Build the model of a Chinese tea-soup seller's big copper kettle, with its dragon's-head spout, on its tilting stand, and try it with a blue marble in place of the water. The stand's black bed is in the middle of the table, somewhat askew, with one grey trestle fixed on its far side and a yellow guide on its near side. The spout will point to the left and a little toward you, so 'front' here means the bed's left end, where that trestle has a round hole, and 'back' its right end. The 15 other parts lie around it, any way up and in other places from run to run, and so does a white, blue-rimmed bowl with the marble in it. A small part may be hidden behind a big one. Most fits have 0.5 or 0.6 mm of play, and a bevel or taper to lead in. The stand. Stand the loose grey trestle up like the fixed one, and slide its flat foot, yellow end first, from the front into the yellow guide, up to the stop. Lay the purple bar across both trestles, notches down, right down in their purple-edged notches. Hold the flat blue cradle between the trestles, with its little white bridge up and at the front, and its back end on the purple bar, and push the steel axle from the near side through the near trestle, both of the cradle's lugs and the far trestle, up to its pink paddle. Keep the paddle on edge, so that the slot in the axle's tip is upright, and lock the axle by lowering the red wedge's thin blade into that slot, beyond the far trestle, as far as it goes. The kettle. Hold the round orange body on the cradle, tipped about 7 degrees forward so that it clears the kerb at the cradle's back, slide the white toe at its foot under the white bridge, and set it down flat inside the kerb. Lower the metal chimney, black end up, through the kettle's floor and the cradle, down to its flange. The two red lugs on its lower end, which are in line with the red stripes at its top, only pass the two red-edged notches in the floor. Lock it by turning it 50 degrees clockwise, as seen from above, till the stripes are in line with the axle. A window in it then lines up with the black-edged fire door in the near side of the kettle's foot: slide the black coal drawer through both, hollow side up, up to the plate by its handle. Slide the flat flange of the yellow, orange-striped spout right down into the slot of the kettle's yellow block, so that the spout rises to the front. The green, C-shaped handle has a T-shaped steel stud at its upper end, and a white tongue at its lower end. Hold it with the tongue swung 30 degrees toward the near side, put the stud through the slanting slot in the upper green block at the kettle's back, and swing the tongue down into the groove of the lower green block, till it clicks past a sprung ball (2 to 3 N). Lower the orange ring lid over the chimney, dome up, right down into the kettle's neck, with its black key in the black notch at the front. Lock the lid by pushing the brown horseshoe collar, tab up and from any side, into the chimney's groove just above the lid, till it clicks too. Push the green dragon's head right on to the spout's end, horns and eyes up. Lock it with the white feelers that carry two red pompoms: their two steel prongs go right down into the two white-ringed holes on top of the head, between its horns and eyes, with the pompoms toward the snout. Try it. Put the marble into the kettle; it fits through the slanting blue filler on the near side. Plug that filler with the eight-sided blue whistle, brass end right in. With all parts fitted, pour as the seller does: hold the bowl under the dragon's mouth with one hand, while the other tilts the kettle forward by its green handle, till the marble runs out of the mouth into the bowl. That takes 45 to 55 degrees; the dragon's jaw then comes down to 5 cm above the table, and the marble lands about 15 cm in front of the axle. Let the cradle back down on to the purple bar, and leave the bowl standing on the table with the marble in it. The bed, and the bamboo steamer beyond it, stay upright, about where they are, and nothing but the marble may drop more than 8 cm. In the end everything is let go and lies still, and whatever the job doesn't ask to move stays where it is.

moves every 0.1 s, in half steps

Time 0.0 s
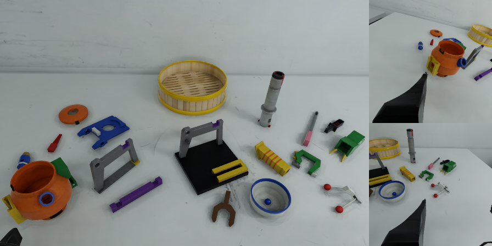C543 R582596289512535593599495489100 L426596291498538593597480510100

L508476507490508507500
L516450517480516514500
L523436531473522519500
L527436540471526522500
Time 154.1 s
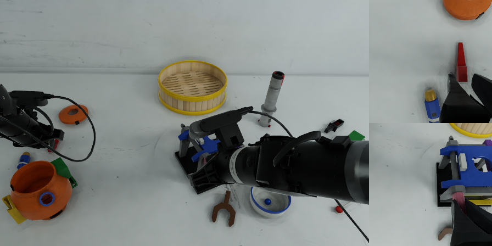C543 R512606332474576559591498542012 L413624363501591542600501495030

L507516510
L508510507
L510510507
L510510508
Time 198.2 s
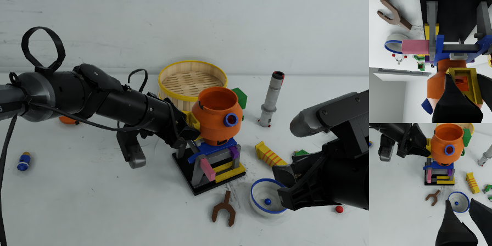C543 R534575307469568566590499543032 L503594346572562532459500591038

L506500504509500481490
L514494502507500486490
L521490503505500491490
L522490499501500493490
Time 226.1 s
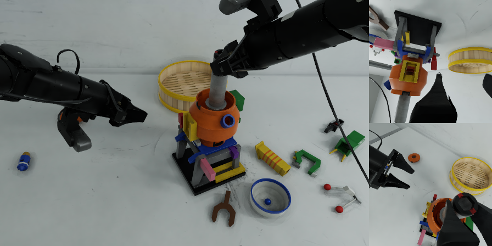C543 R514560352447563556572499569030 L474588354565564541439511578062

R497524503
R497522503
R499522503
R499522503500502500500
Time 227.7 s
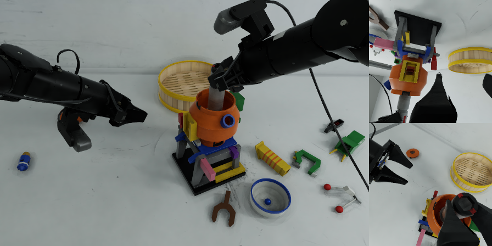C543 R513567352448564556572498569030 L474588354565564541439511578063

hold
hold
hold
R500502500
R499504498501502497500
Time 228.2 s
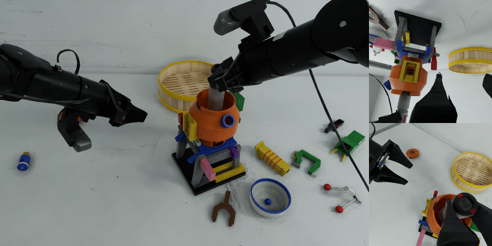C543 R513567352448564556572498569030 L474588354565564541439511578063

R499508498
R500510500
R500510500
R502510499
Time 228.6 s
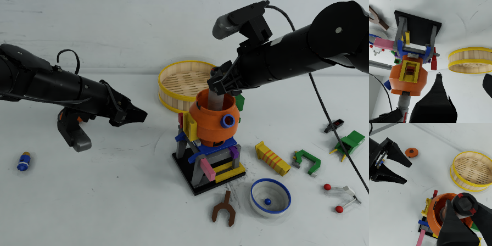C543 R513569352449564557573498568030 L474588354565564541439511578063

R502512499
R502514499
R500516500
R500518500
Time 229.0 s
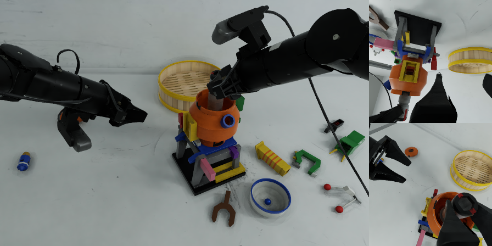C543 R513571352449564557573498568030 L474588354565564541439511578063

R502514499
R502510499
R502508499
R500506500
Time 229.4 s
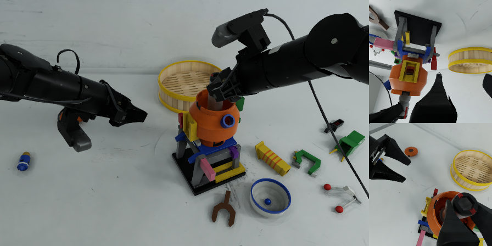C543 R513572352449564557573498568030 L474588354565564541439511578063

R500506500
R502504499
R502504499
R502504499
R500504500
R500504500
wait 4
R500506500
R502510499
R502508499
R502508499
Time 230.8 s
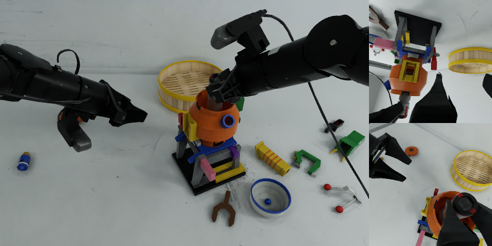C543 R513572352449564557573497569030 L474588354565564541439511578063

R500506500
R500508500
R502506499
R502506499
R502506499
R502506499
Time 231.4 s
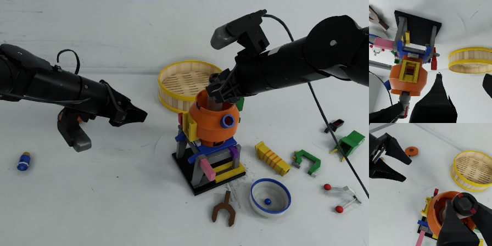C543 R513572352448563557573497569030 L474588354565564541439511578063

R502506499
R502506499
R502506499
R502506499
R502504499
R502504499
R502504499
R502504499
R502504499
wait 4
R497502499498512501500
R498502501498524501500
R498502501499534503500
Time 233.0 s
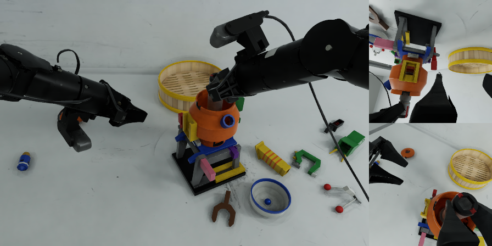C543 R513572352453563561578498562030 L474588354565564541439511578063

R500502500500536500500
R500502500500538500500
R499502498498538501500
R500502500498538501500
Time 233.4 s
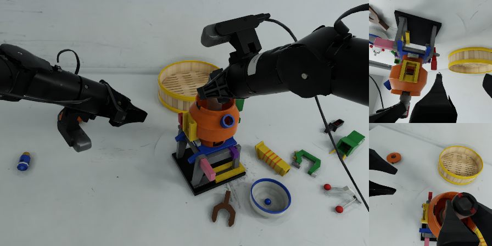C543 R513572352465563569588497547030 L474588354565564542439511578063

R500502500498538501500
R500502500498540501500
R503504501498542501500
R505504502498542501500
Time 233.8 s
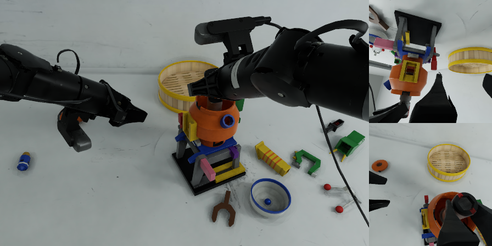C543 R513572353480563575596498528030 L474588354565564542439511578063

R505502502498542501500
R504504500496542502500
R504504500496542502500
R503504501498544501500
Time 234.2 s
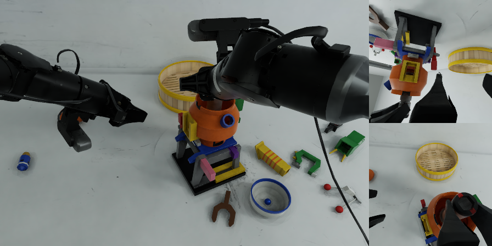C543 R513572353498563577600497505030 L474588354565564542439511578063

R502502499499544503500
R502502499499530503500
R502504499499518503500
R501504497500508500500
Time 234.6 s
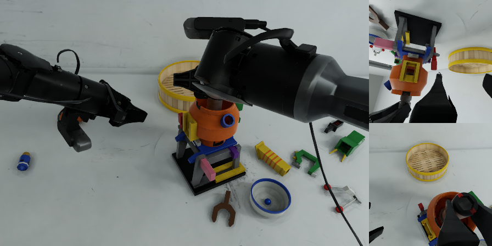C543 R514572353508564577600498492030 L474588354565564542439511578063

R499502498501506502500
hold
hold
hold
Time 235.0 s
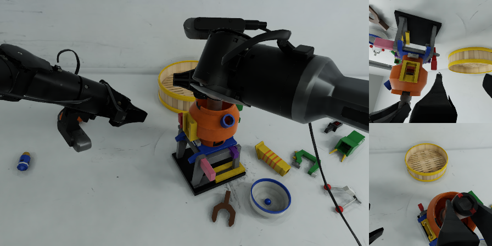C543 R514572353509563577599498490030 L474588354565564542439511578063

hold
hold
hold
hold
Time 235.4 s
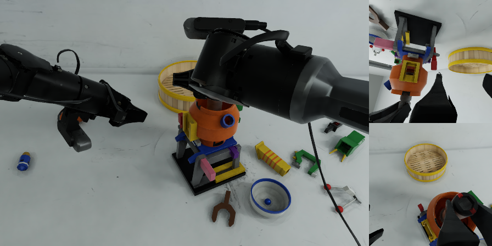C543 R514572353510563577599498489030 L474588354565564542439511578063

R497504499498500501521 L513518500502508508500
R497504499498500501521 L529538500504518514500
R499498498500500500511 L538554500506524519500
R499484498 L541562503508526523500
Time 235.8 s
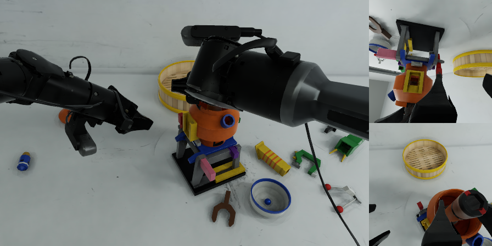C543 R514575353511565575599496489050 L478594353564567537445507583063

R499474487 L527542505506518517500
R499466478 L513522505504510509500
R498456466 L505508506502504505500
R494450459 L503504507
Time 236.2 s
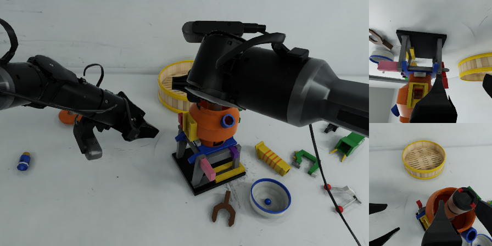C543 R514572350512564576599496488050 L480597353563570534450503586063

R492450453 L502504505
R492452453 L502504505
R514440474504504509500 L502502504
R536430497507508516500
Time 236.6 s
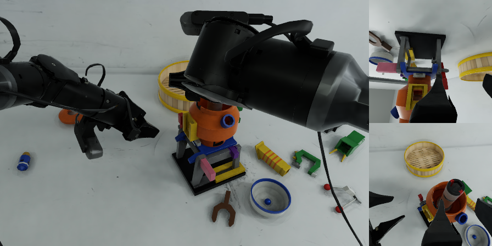C543 R514566344512564576599498487050 L480598354562570534450502587063

R551420510510512522500
R566442529506518519500
R572468542502520514500
R575488549499522512500
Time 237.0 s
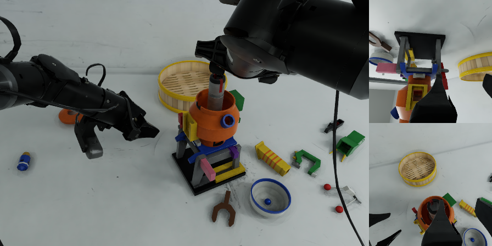C543 R524559349514564576597507476050 L480598354562570534451501587063

R549492535499514507500
R543508536496512506475
R543522542494514505475
R554534550491518504488
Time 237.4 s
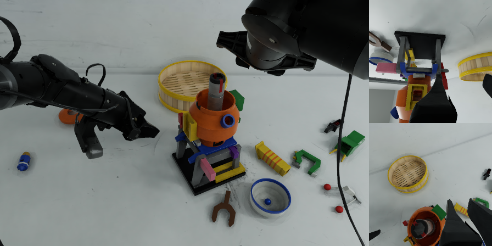C543 R532560354518566572594510467027 L480598354562570534450502587063

R540522539495512502500
R538526535495512502500
R543530537495512502500
R554538546493516503500
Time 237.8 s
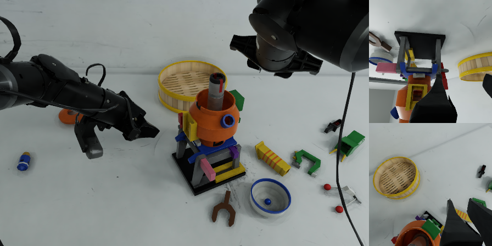C543 R540566360524570567590509458026 L480598354562570534450502587063

R538528535495510502500
R537530534495510502500
R542534534494510505500
R553542539494514505500
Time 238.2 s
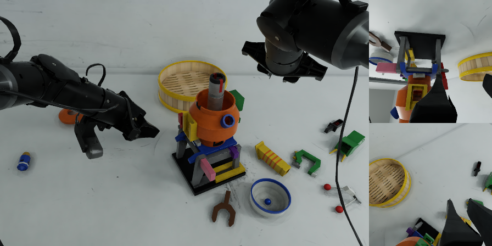C543 R549574366530575560585507448026 L480598354562570534450502587063

R540530530495510504500
R537530529495508504500
R543534531495510504500
R553544535494512505500
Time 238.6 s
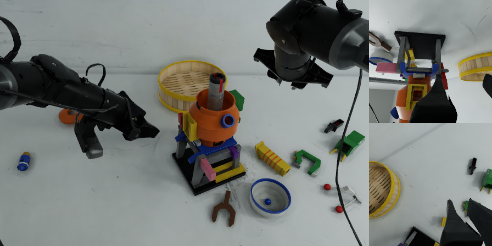C543 R556580369533578554581506442026 L480598354562570534450502587063

R539532528497508503500
R540532526497508503500
R543536527495510504500
R555544530494512505500
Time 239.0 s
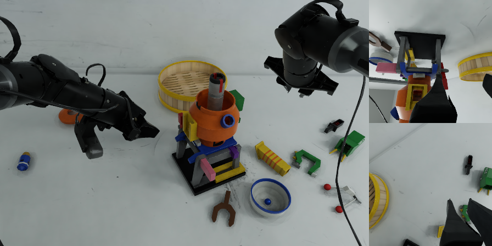C543 R565589373536581546576504435026 L480598354562570534450502587063

R541532523497508503500
R543536518495508504500
R546538519495510504500
R556548523494512507500
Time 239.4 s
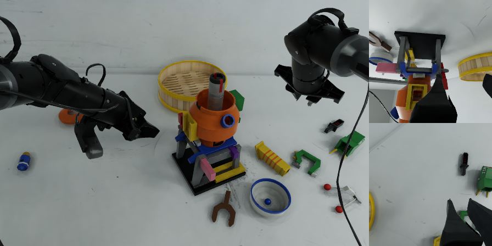C543 R573596374537584539571502429026 L480598354562570534450502587063

R543534518498508505500
R544534515498508505500
R547538516498510505500
R553546515496512506500
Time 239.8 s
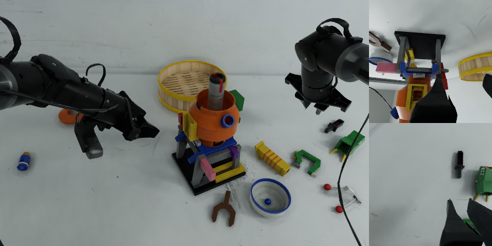C543 R582604375538586533565500424026 L480598354562570534450502587063

R543536513497508503500
R538528511500506504500
R532520512500506504500
R530516513502506504500
